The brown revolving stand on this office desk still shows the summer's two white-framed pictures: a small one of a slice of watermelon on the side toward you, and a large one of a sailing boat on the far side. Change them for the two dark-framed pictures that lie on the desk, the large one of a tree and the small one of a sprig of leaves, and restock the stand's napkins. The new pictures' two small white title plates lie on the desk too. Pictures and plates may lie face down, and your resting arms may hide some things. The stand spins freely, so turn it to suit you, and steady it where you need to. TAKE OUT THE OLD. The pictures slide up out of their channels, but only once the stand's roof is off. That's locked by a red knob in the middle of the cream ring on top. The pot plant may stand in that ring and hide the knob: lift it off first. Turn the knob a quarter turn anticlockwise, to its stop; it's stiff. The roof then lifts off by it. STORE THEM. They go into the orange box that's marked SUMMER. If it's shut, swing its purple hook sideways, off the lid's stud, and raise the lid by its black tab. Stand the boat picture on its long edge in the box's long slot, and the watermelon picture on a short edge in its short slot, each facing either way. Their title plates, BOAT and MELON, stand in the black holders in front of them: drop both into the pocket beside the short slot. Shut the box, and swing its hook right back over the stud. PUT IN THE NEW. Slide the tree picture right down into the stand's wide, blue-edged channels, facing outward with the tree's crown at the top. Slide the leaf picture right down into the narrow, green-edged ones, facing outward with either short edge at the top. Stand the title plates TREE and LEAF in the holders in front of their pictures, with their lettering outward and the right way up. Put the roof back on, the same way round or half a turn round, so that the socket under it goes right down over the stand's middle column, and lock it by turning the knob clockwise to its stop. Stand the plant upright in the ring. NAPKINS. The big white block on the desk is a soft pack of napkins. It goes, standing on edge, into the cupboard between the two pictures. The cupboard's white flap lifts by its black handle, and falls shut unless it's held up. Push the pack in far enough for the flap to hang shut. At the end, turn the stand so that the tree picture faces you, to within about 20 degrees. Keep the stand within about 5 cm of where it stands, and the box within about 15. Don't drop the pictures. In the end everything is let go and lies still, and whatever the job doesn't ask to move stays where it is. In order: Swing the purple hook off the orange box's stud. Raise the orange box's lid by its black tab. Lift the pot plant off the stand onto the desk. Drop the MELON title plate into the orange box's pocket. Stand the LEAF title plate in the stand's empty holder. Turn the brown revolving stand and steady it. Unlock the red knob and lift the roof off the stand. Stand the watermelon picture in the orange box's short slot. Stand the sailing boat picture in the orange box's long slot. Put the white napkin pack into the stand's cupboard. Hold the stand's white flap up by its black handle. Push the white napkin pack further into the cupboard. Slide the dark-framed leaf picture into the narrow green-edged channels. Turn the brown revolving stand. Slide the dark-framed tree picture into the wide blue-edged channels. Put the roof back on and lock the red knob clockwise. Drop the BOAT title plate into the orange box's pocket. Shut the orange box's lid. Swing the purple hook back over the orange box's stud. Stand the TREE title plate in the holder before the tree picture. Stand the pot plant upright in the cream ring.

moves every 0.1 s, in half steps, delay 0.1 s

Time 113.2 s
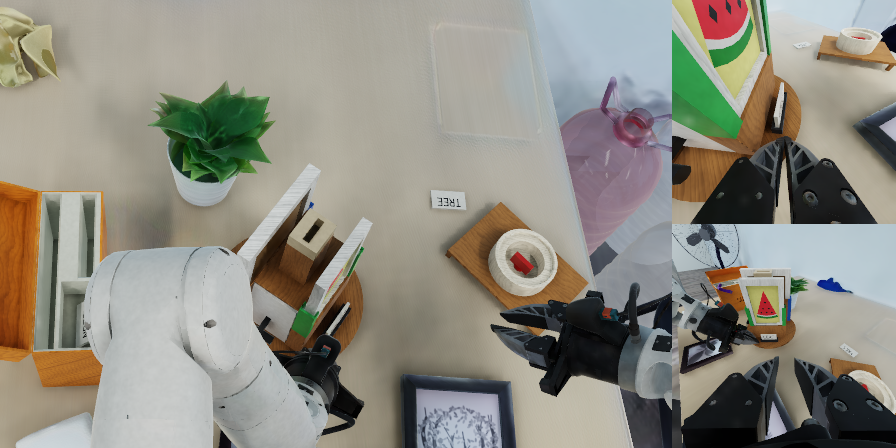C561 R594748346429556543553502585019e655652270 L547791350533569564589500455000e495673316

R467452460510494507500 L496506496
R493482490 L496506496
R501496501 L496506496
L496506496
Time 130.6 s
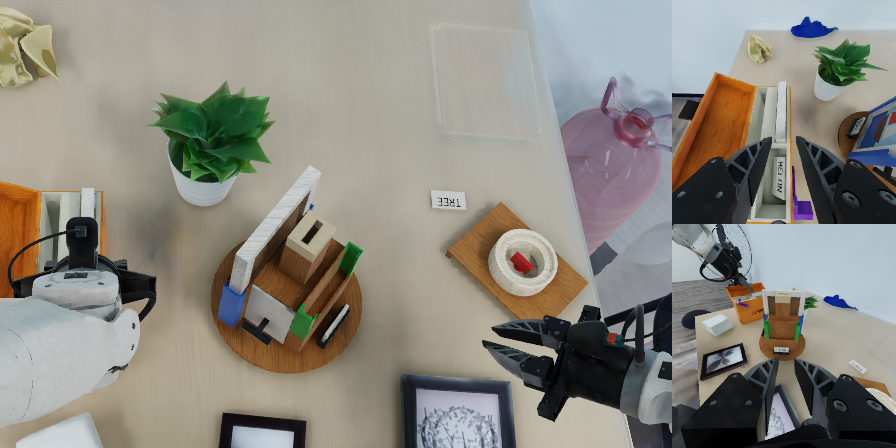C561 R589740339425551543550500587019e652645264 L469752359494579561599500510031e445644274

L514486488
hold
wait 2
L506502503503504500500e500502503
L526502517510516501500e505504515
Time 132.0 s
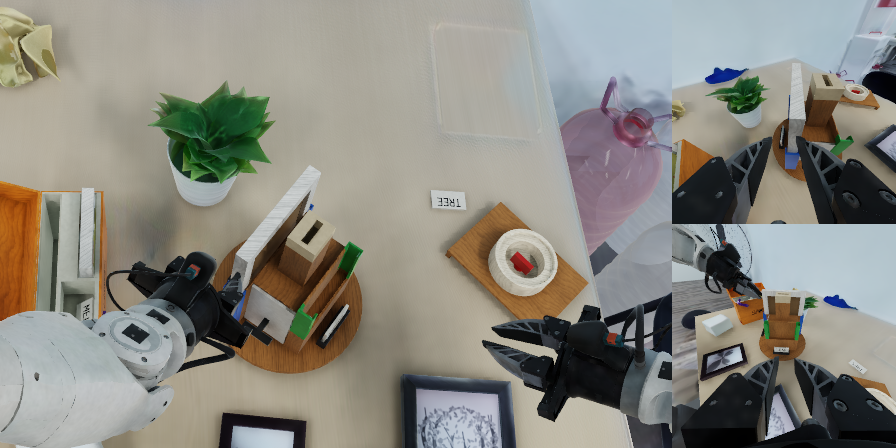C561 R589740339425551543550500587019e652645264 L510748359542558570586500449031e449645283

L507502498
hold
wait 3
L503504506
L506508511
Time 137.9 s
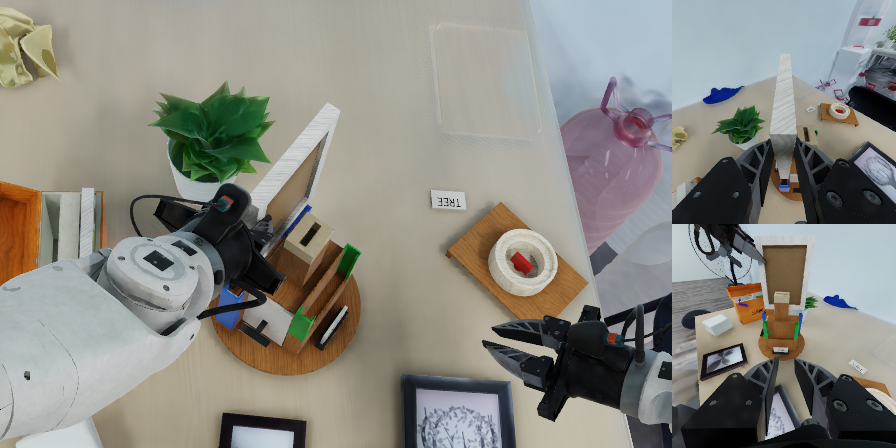C561 R589740339425551543550500587019e652645264 L516721364545557569584500445018e450636270

L487500502509510517490e507490496
L483500503512514522490e511488494
L479500502515516525490e513486493
L475498503516518529490e514484491
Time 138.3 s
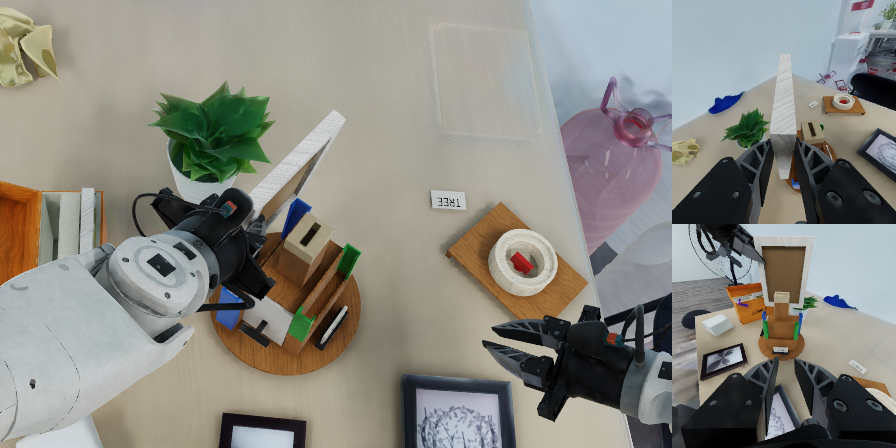C561 R589740339425551543550500587019e652645264 L513720365543558569577516439018e451634269

L472500500516520532490e518482490
L469500501518522536490e520480488
L465498499518524539490e521480487
L462498499518524542490e522478485
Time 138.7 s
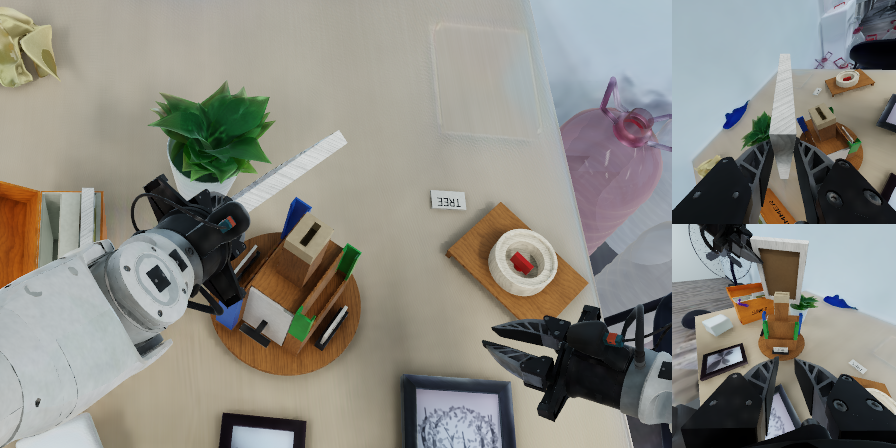C561 R589740339425551543550500587019e652645264 L508720365540559570559541431018e455630267

L458498498516526544490e524478484
L455498495515526545490e525478483
L449498495515526548490e524480481
L446496492512526548490e525480480
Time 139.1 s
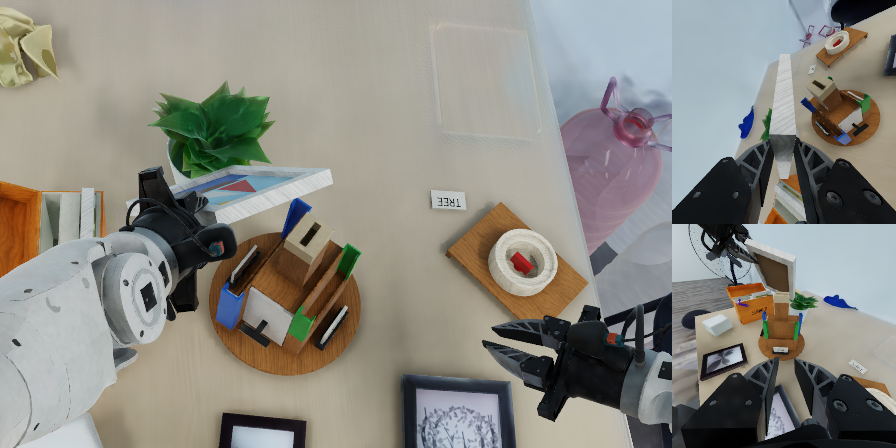C561 R589740339425551543550500587019e652645264 L500720364535563569527564428018e460626264

L443496490509526548490e525480480
L439494491509524548490e527482478
L438494490508522547490e525482480
L436492488506522545490e525484480
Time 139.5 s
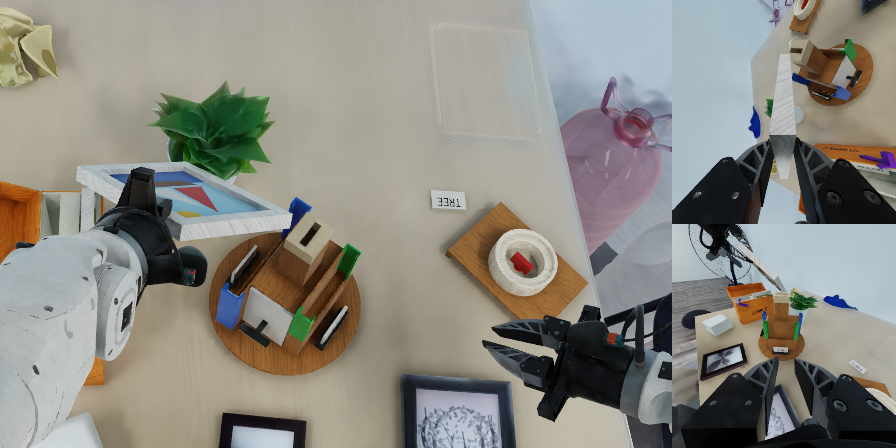C561 R589740339425551543550500587019e652645264 L489720362525569568489572431018e465622260

L438492487505522544490e525486480
L438490487504518542490e522486480
L440488487502516538490e521488481
L443488487502514535490e520490483
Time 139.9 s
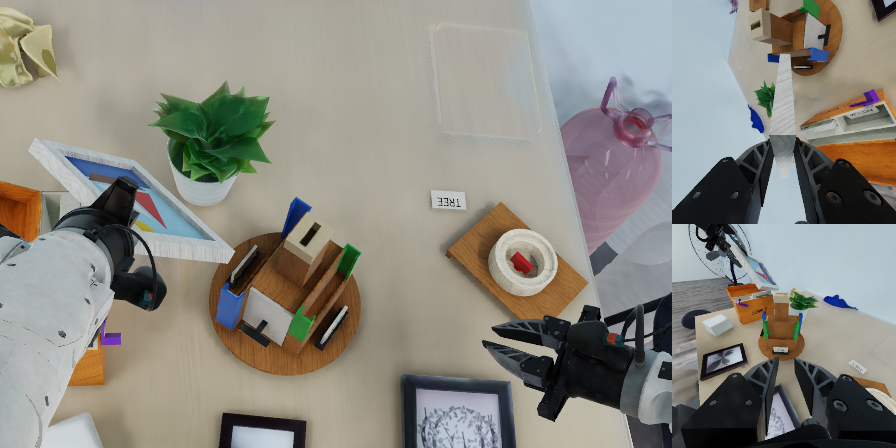C561 R589740339425551543550500587019e652645264 L477719359514573567456565438018e469619256

L447488488501512531490e517492486
L455490489499510527490e515494487
L463490492499508521490e513494490
L472490495502504516490e508496491
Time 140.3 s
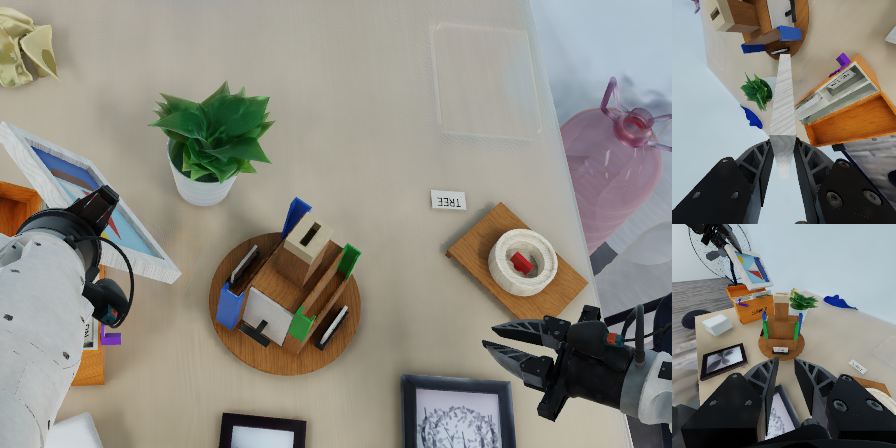C561 R589740339425551543550500587019e652645264 L468717356504576565438553442018e472618254

L482492496502502510490e506498494
L491496497e503498497
L496500499
hold
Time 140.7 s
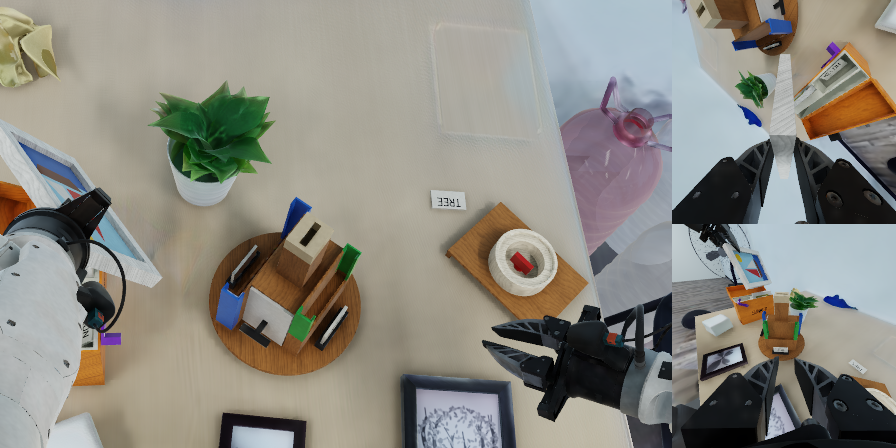C561 R589740339425551543550500587019e652645264 L465716356501576565434550444018e473617253

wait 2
L494500500500502503490e501500501
L487502502500506511490e506498506
L480506500502514521490e513498513
L473512499502522530490e520496517
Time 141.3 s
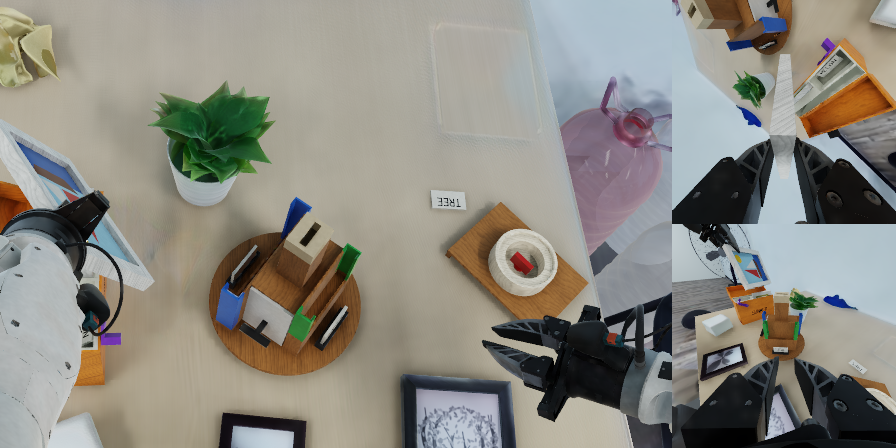C561 R589740339425551543550500587019e652645264 L463716356500575566429546447018e474617254

L473518493499526535490e526496522
L476520491495530537490e527496524
L481520488492536537490e529498525
L483520486492536537490e529498525
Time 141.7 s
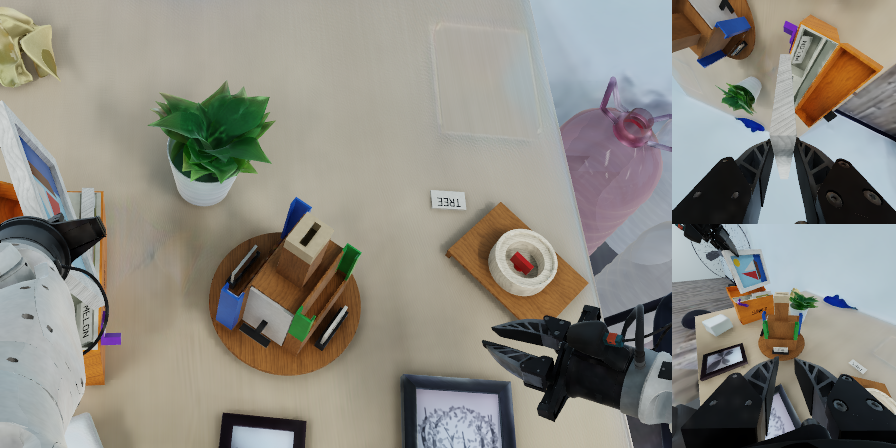C561 R589740339425551543550500587019e652645264 L459719355495575566412528461018e479617257

L487520485492534531490e527500524
L495522482491530524490e523500519
L494520483490524519490e517502517
L497512489495514511490e510500510
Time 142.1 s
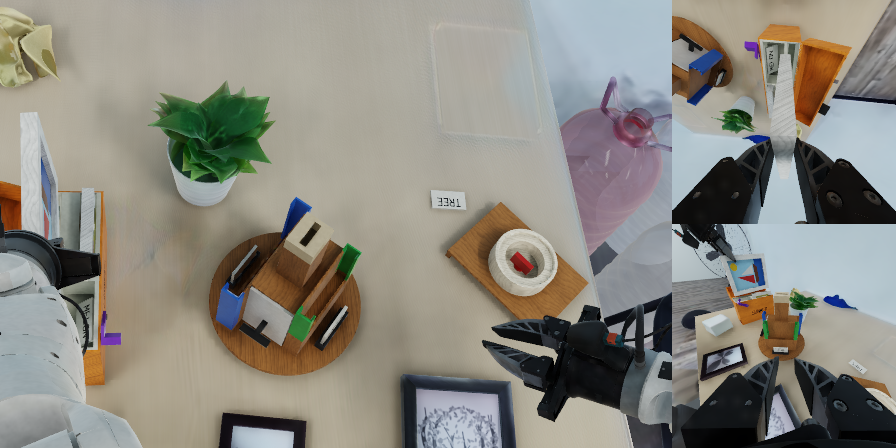C561 R589740339425551543550500587019e652645264 L457724352494578562401504486018e484617262

L496504496499504504490e504500504
hold
hold
hold
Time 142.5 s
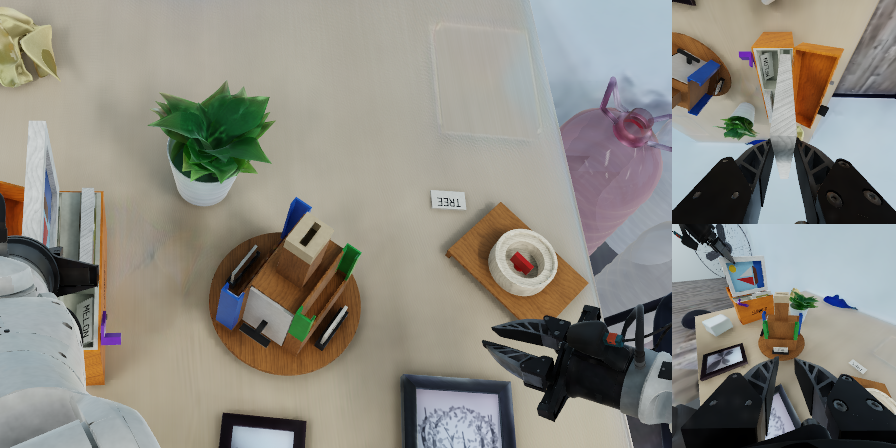C561 R589740339425551543550500587019e652645264 L457725351494579561400501490018e485617263

hold
L499506501
L500512503503498500490
L500516500
L503516497
L501514499
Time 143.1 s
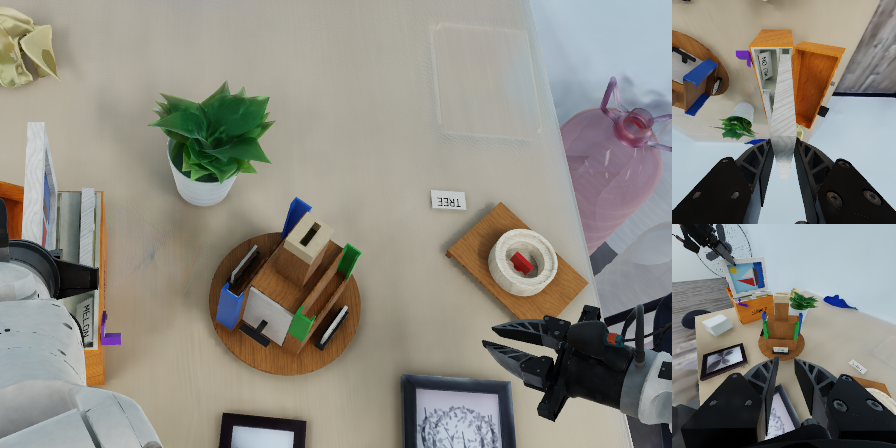C561 R589740339425551543550500587019e652645264 L457727351494578562401500489018e485617264

L500512500
L500508500
L501506496
L501504493
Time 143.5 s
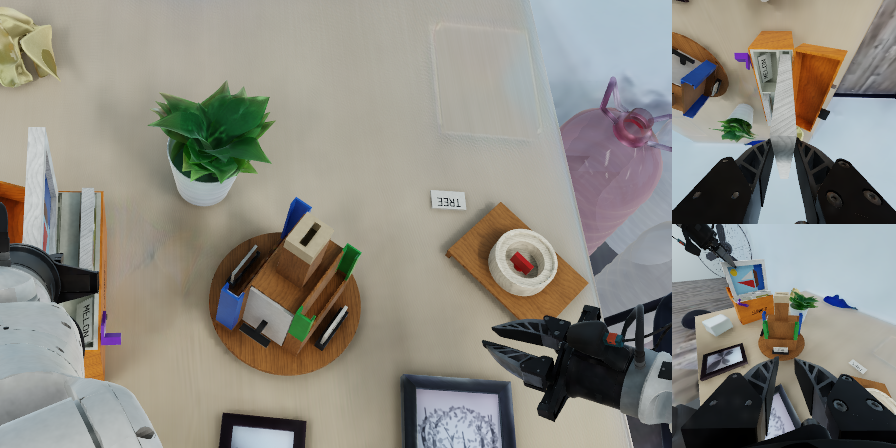C561 R589740339425551543550500587019e652645264 L457728351494578562401500489018e484618266

L501504490
L501502493
L500504497
L499508499
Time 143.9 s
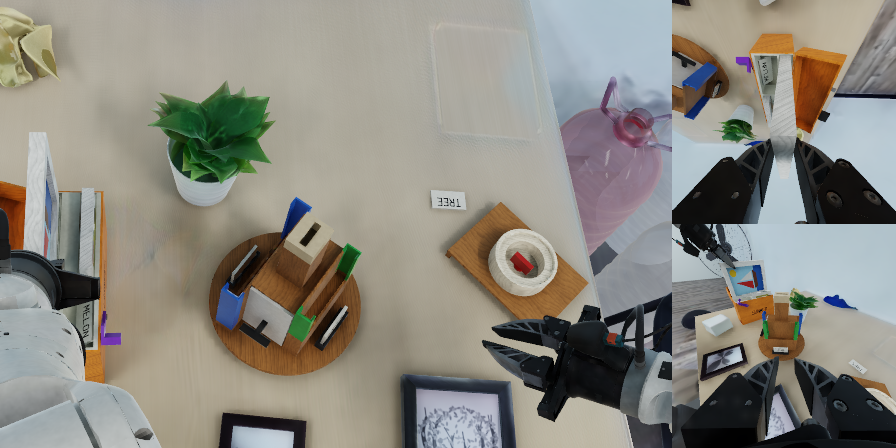C561 R589740339425551543550500587019e652645264 L457729350494578562401500489018e484618265

L499510499
L500508500
L500508500
L500510500
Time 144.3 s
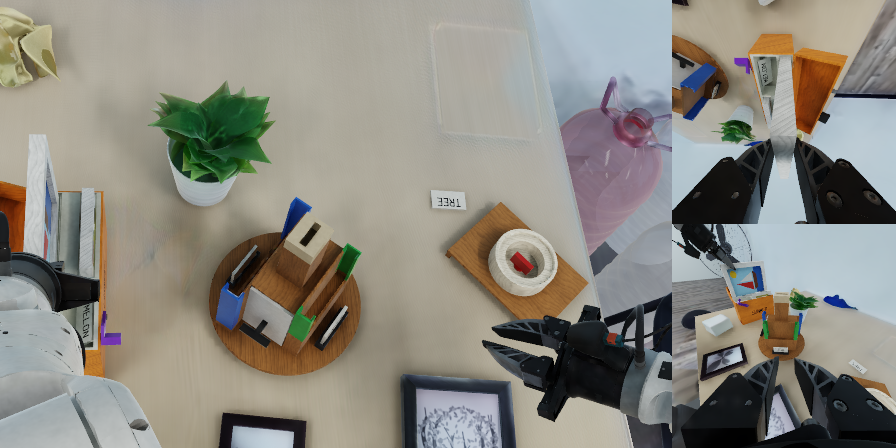C561 R589740339425551543550500587019e652645264 L457730350494578562401500489018e483618266

L500512500
L500508500
L500504500
hold
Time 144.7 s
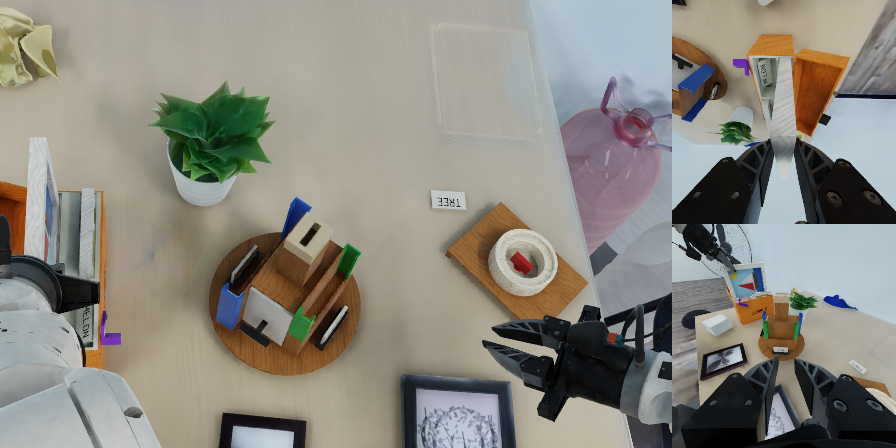C561 R589740339425551543550500587019e652645264 L457732350494578562401500489018e483619268

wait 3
L500512503496500501490
L500524506
L500530506494500500490
L500530506
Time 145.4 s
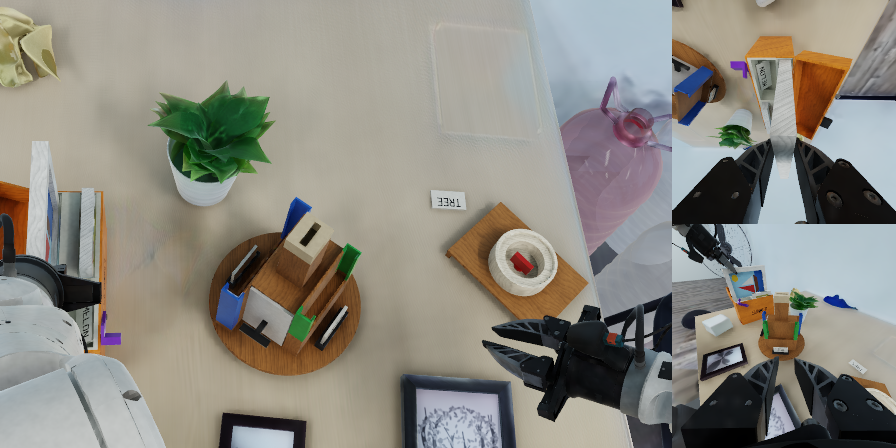C561 R589740339425551543550500587019e652645264 L457735350493579561401500490018e482620271

L499530507496500499490
L499530507494500500490
L499520504
L500520503
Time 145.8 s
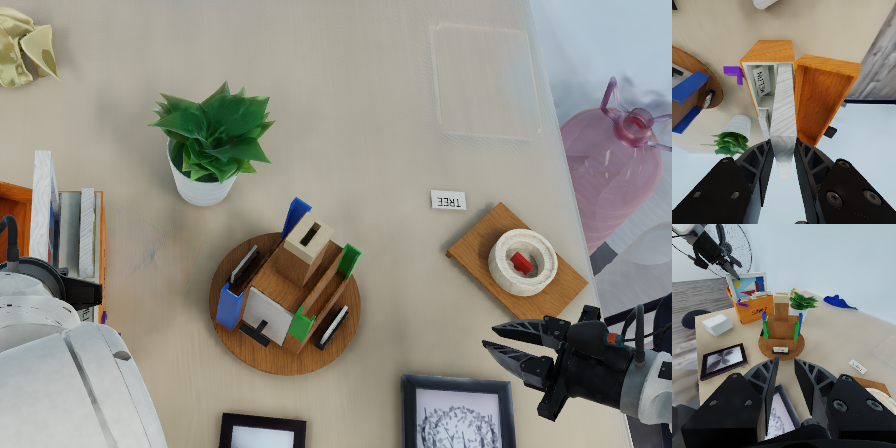C561 R589740339425551543550500587019e652645264 L457741351494581558401499490018e480622276

L499524501
L500530500
L500530500
L500528500
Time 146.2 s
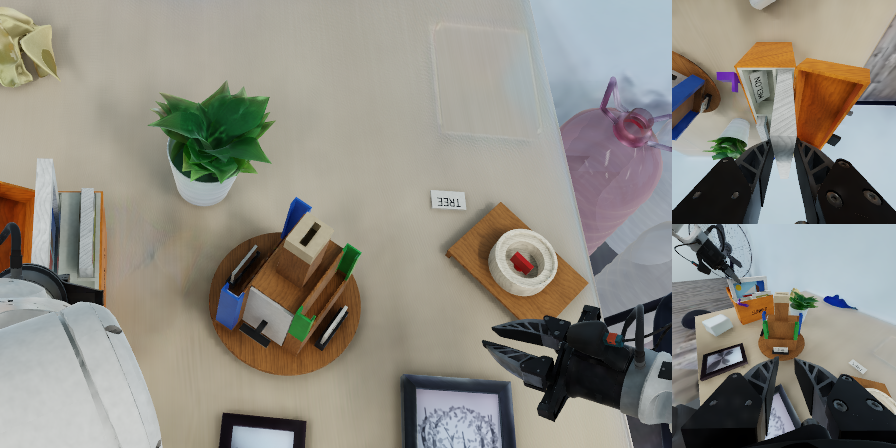C561 R589740339425551543550500587019e652645264 L457745352493581558401499490018e479624279

L500524500
L500522500
L500520500
L499518501
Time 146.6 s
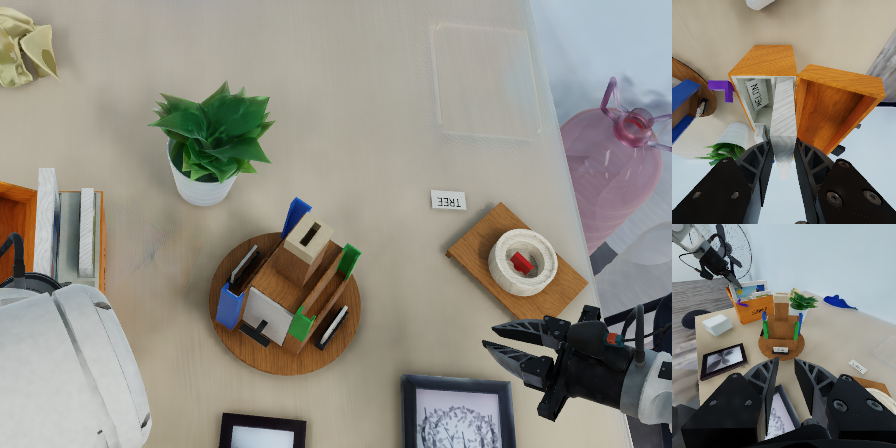C561 R589740339425551543550500587019e652645264 L457751351493582558401499490018e477628283

L500516500
L500514500
L500514500
L500512500
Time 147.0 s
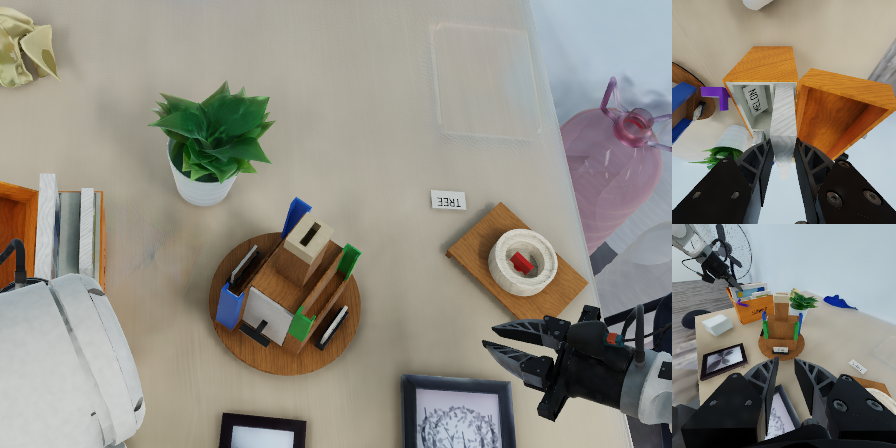C561 R589740339425551543550500587019e652645264 L457754351493582558401499490018e476630286

L500510500
L499510501
L499510501
L500510500
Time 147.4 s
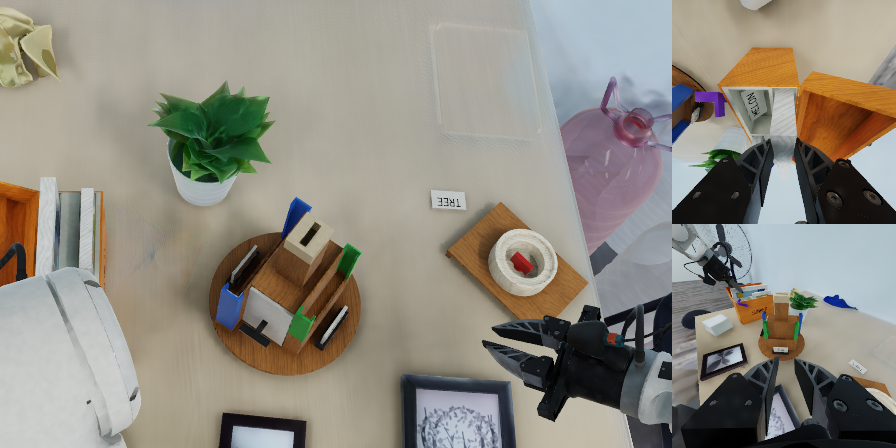C561 R589740339425551543550500587019e652645264 L457756351493582557401499490018e475631287

L500508500
L500508500
L500508500
L500510500
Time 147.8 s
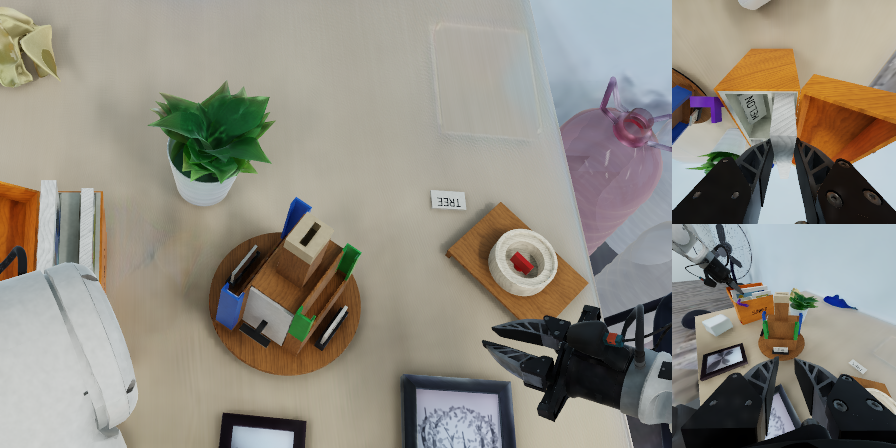C561 R589740339425551543550500587019e652645264 L457758351493582558401499490018e475632289

L500510500
L500508500
L500508500
L500506500
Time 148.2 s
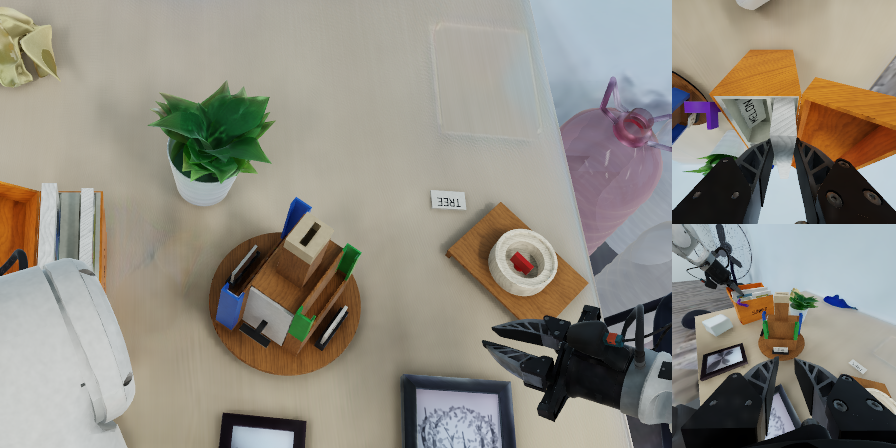C561 R589740339425551543550500587019e652645264 L457759351493581558401499490018e474633290

hold
hold
hold
L500502500499500499514
L500502500499500499512
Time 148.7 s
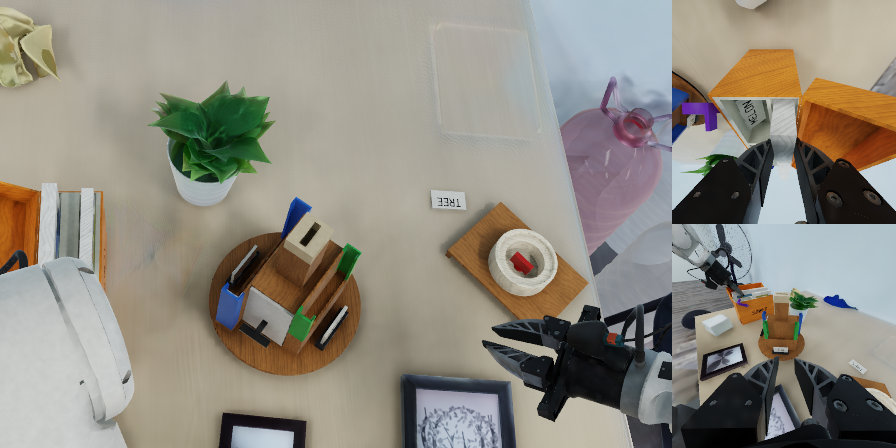C561 R589740339425551543550500587019e652645264 L457760352493581558401499490018e474634290

L500500500500500500510
hold
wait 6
L502472480
L505442460
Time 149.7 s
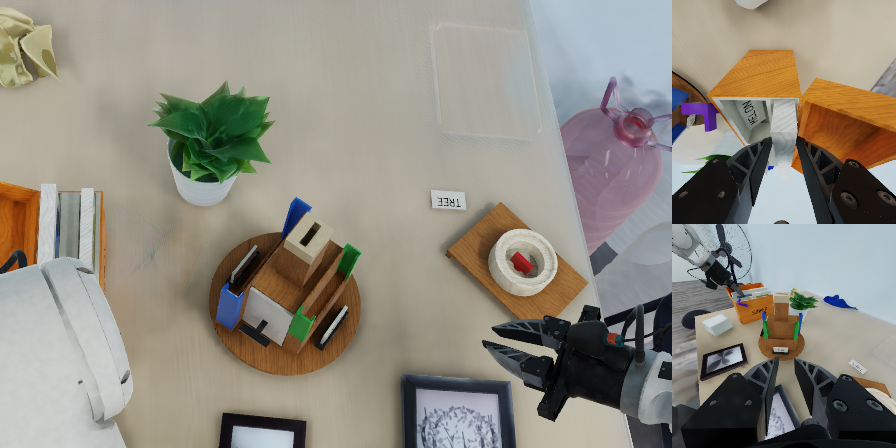C561 R589740339425551543550500587019e652645264 L457759351494582557401500490029e474633289

L501456473
L498482493
hold
hold
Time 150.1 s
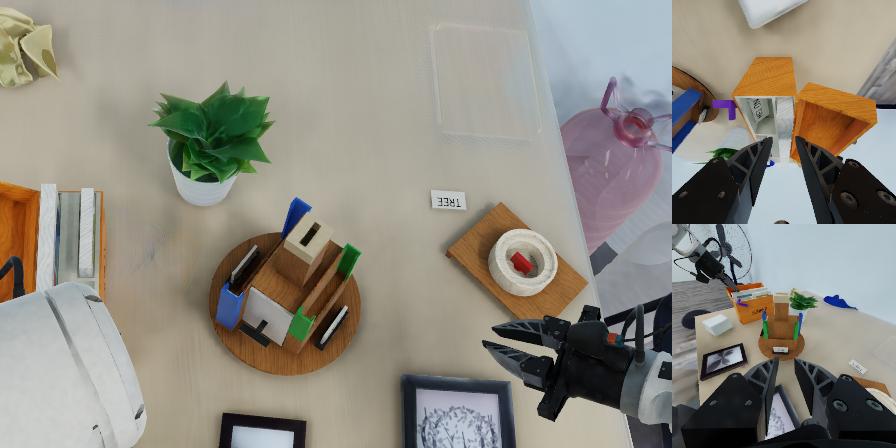C561 R589740339425551543550500587019e652645264 L457753347494582558401500489029e476628283

hold
L500502497500500500528
L501502493497500500528
L500502492496500501516
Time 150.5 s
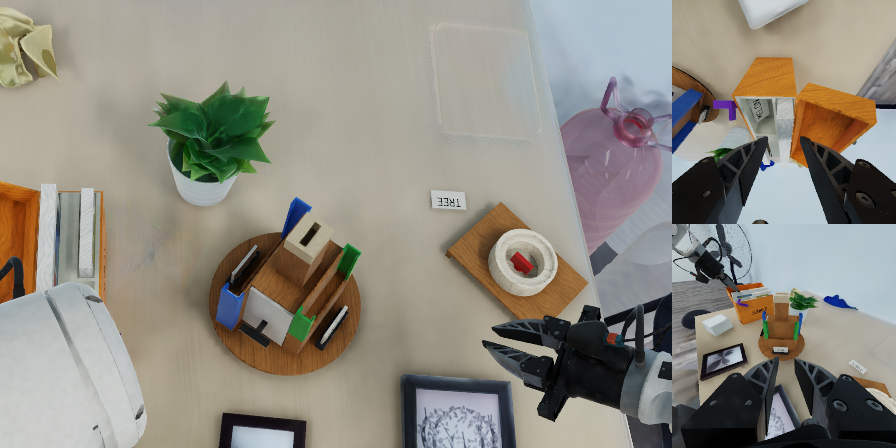C561 R589740339425551543550500587019e652645264 L457753346494582558401500489041e476628283

L501502493
L501504493497500500500
L500502494
hold
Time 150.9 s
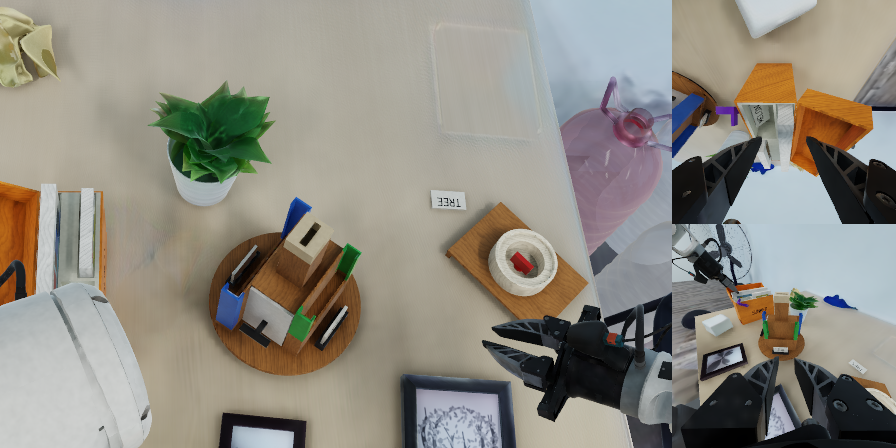C561 R589740339425551543550500587019e652645264 L458754345493583555401499489057e477627283

hold
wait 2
L505508474489502503500e514494497
L509522422468502508500e537486494
L507520409463500509500e542484491
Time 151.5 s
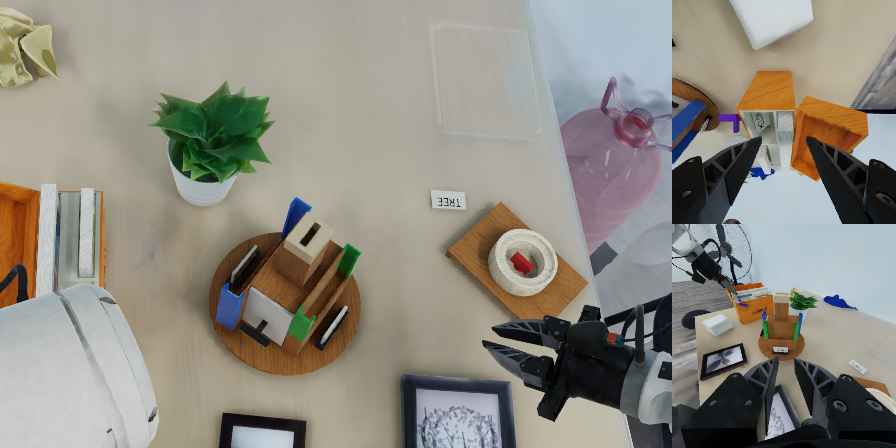C561 R589740339425551543550500587019e652645264 L458754342493585552401498490057e478627283

L503508453482500505500e523492494
L500500492
hold
hold
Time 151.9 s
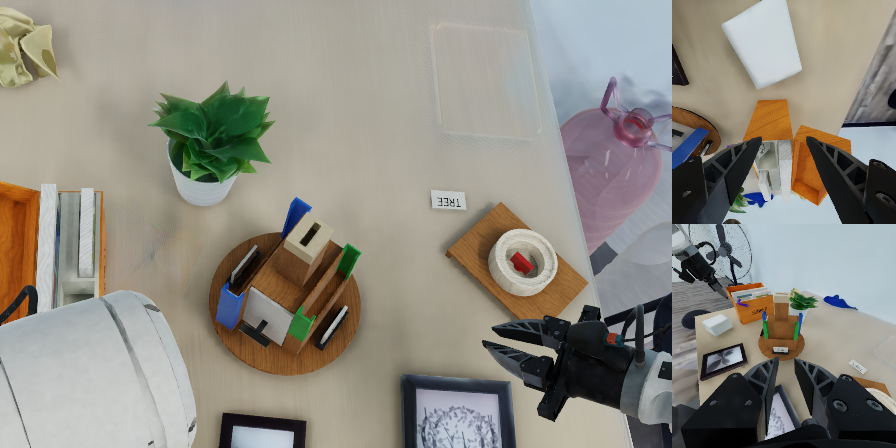C561 R589740339425551543550500587019e652645264 L459757331490592538401493491057e483626283

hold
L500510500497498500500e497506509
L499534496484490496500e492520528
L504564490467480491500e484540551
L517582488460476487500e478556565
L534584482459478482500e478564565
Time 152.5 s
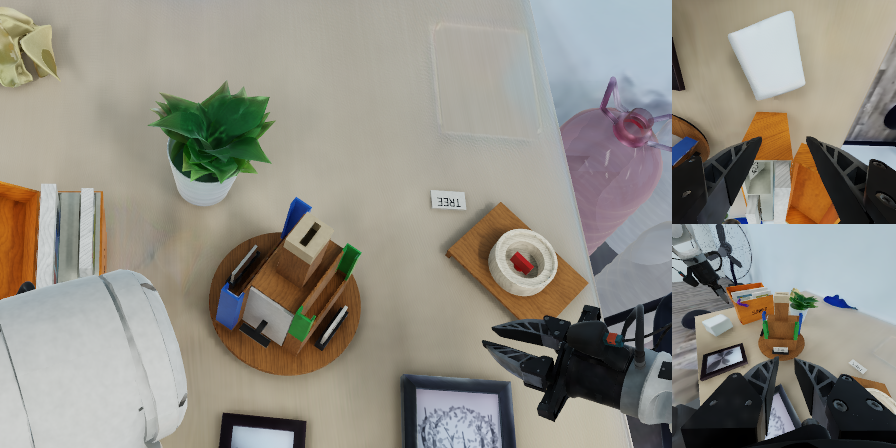C561 R589740339425551543550500587019e652645264 L459766329491597522402495482057e482630288

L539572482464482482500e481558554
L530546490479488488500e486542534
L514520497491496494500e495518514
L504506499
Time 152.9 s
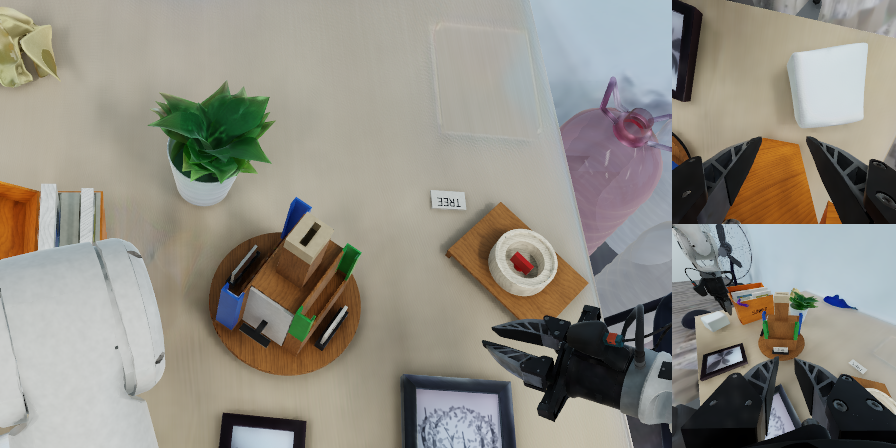C561 R589740339425551543550500587019e652645264 L465777326500600501404500472057e479639297

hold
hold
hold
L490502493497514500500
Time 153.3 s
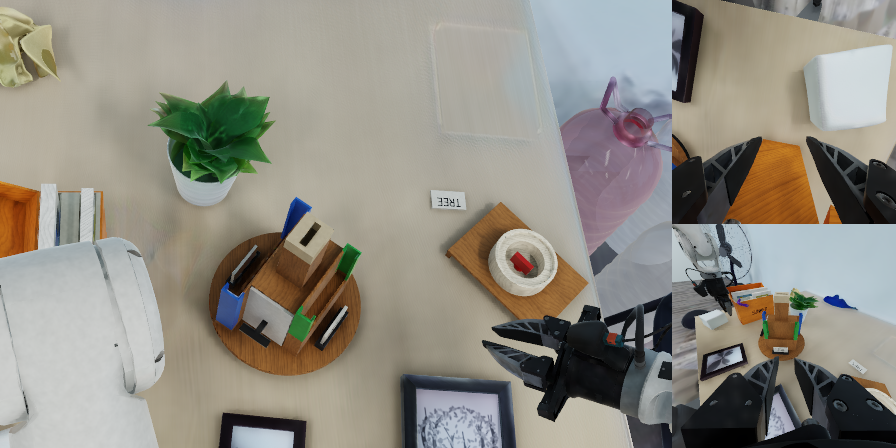C561 R589740339425551543550500587019e652645264 L466778326500600500404500472057e478640298

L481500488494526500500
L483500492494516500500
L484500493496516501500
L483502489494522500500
